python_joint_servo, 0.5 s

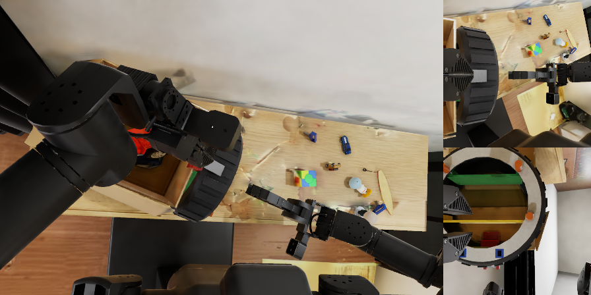R joints -5 -103 53 -140 44 -10 -40, 247 -96 214, 34 94 0, 1 0 100, 26. L joints 9 139 32 -112 86 11 -73, 316 87 402, -20 -54 -82, -94 34 0, 0. Camera 277 230 1019, 9 -27 -96, 8 -96 28
right.servo_j([-0.085, -1.800, 0.933, -2.448, 0.775, -0.166, -0.700])
right.gripper.move(0.026)
left.servo_j([0.165, 2.425, 0.563, -1.959, 1.503, 0.199, -1.267])
left.gripper.move(0.000)

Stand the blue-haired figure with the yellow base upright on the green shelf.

right.servo_j([-0.082, -1.825, 0.948, -2.443, 0.786, -0.170, -0.734])
